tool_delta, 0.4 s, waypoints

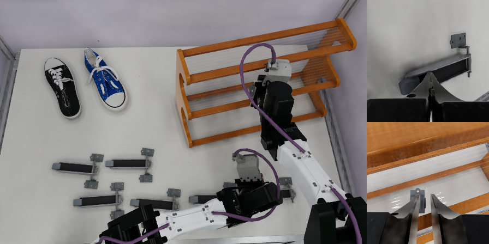R 259 809 491, 6 33 94, 100 0 -7, 18. L 276 971 213, 47 67 58, 84 -53 -7, 0. Camera 1003, 3 91 42, 100 -4 0

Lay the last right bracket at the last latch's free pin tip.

R490500500502499499501 L495493502503498502500
